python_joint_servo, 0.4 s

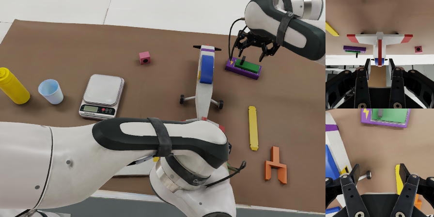R joints 5 14 6 -96 -1 111 25, 623 -271 190, 0 1 -100, -21 -98 -1, 72. L joints -35 1 -44 -127 70 123 63, 310 -107 180, 81 -4 -59, 5 100 0, 37. Camera -4 8 856, 49 3 -87, 9 -100 2
right.servo_j([0.092, 0.249, 0.113, -1.672, -0.023, 1.935, 0.437])
right.gripper.move(0.072)
left.servo_j([-0.616, 0.013, -0.764, -2.217, 1.230, 2.142, 1.093])
left.gripper.move(0.037)

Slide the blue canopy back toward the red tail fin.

right.servo_j([0.178, 0.321, 0.155, -1.589, -0.053, 1.921, 0.491])
left.servo_j([-0.607, 0.080, -0.719, -2.201, 1.322, 2.165, 1.061])
left.gripper.move(0.036)
